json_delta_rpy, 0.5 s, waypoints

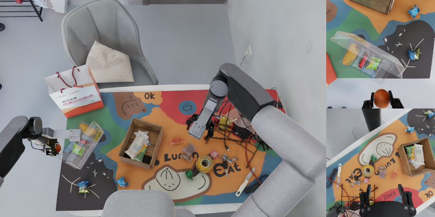R 372 -184 303, -28 20 -94, 56 83 0, 70. L 370 404 155, 1 0 -100, -100 -3 -1, 37. Camera 47 -30 1237, 42 -2 -91, -4 -100 1

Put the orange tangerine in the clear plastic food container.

{"right": {"position": {"x": -0.1, "y": 0.0, "z": -0.3}, "rotation": {"roll": 0.1, "pitch": 0.1, "yaw": -0.1}}, "left": {"position": {"x": -0.9, "y": 1.0, "z": -68.8}, "rotation": {"roll": 0.0, "pitch": 0.2, "yaw": 0.1}, "grip": 0.43}}
